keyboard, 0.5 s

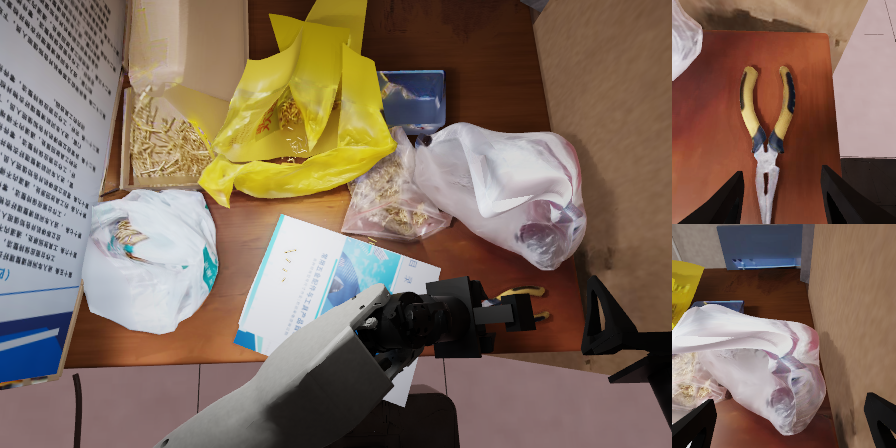R 324 441 45, -3 36 93, 100 0 3, 89. L 222 624 20, 74 68 5, 7 -1 -100, 48. Camera 694, 1 97 25, 100 -1 0

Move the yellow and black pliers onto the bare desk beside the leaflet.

L> d1 f1 s1 k1
